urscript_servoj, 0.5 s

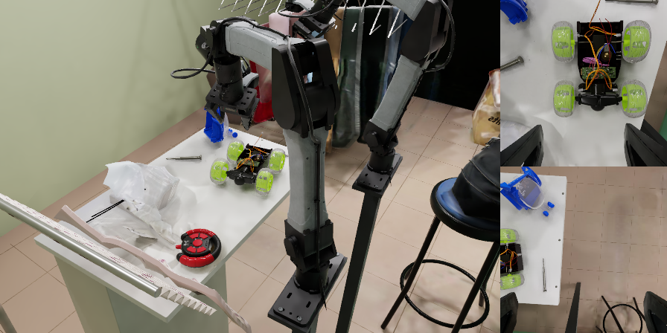R joints -13 78 98 -83 -6 -12, 280 -273 299, 46 1 -89, 2 -100 0, 98. L joints -28 99 96 -74 12 51, 310 29 191, 11 -28 -95, -98 -17 -6, 65. Camera -177 752 670, 43 -70 -58, -85 -52 0
servoj([-0.2192, 1.3581, 1.7034, -1.4478, -0.1116, -0.2119]) # right
rq_move(0) # right
servoj([-0.4848, 1.7331, 1.6840, -1.2838, 0.2035, 0.8976]) # left
rq_move(87) # left

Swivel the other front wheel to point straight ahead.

servoj([-0.4983, 1.7251, 1.6672, -1.3103, 0.2558, 0.8850]) # left
rq_move(84) # left
